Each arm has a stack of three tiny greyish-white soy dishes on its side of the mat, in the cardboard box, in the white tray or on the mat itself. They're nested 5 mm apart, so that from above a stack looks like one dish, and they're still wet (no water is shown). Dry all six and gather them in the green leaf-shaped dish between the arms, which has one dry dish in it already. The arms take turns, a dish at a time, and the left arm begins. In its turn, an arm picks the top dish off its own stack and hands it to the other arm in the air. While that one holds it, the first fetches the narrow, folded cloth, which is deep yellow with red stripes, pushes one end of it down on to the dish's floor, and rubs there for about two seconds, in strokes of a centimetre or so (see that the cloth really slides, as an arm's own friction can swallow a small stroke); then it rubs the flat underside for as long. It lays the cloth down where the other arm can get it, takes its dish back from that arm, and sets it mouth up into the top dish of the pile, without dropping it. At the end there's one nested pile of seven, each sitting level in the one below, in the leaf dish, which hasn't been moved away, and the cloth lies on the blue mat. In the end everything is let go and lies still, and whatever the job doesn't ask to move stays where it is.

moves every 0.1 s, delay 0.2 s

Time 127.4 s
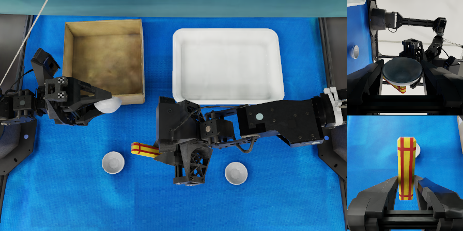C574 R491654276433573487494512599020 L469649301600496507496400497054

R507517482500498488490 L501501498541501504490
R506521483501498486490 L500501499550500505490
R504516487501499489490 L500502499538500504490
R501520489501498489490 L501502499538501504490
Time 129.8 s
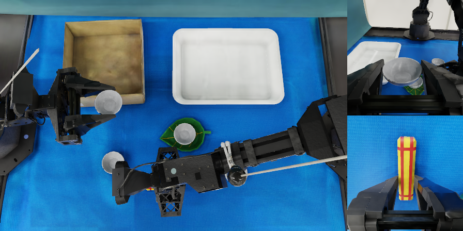C574 R497697263501600495494505600020 L469646305600502506505503400054

R497495497
R497495496
R497495496
R497496497
R497495497
R498495497500500501526
R498495498500500501526
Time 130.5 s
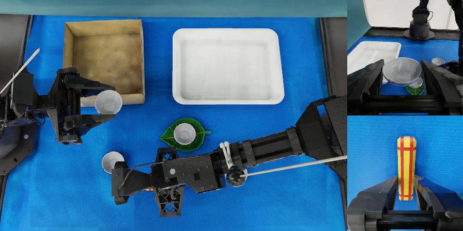C574 R497698263501600495494506600020 L469646305600502506505503400054

R499496501500500501522
R500498501
R499497502
R500497502
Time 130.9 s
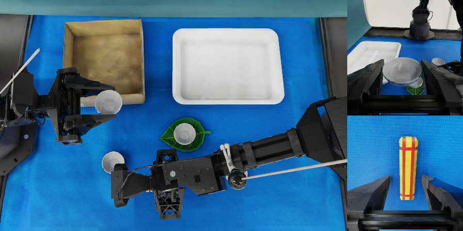C574 R497697262500600494494506600046 L469646305600502506506503400054

R500497501
R500492501
R500488501
R500477501500495500500
R500468503500491501500
R501460504500485501524
